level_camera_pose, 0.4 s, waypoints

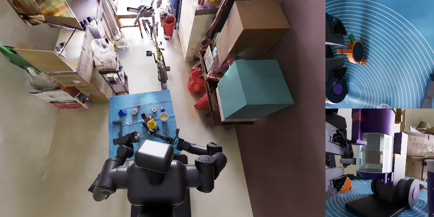R -82 1231 210, -93 2 37, 5 100 6, 22. L -243 1251 195, 21 95 23, -27 -17 95, 23. Camera 1341, -1 94 35, 100 1 0
R479808303407502537505600506022 L439813299521595523473483595023

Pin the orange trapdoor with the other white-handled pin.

R479808303407502537505600506024 L441818300521595523473483595023
